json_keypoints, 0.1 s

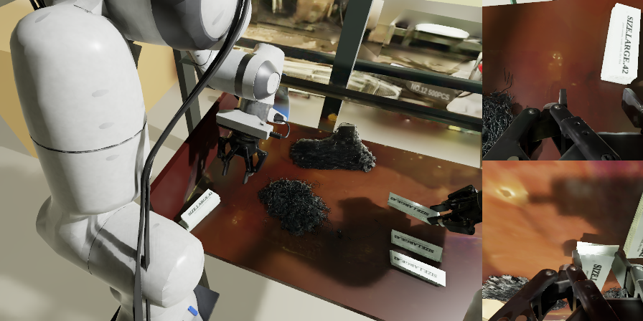R 439 -291 65, 10 55 -83, -99 17 -1, 37. L 352 226 84, -56 6 -82, 10 100 0, 59. Camera -119 12 731, 61 25 -75, 37 -93 -1
{"right": {"points": [426.3, -357.0, 163.6, 466.6, -295.4, 64.8, 410.7, -285.7, 64.3]}, "left": {"points": [419.3, 218.7, 183.0, 355.6, 265.1, 84.3, 347.8, 186.5, 83.9]}}

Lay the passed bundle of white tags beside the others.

{"right": {"points": [419.4, -384.2, 153.0, 438.5, -319.0, 53.5, 418.6, -316.3, 53.5]}, "left": {"points": [379.8, 242.4, 181.6, 327.1, 297.1, 80.6, 308.3, 220.1, 79.8]}}
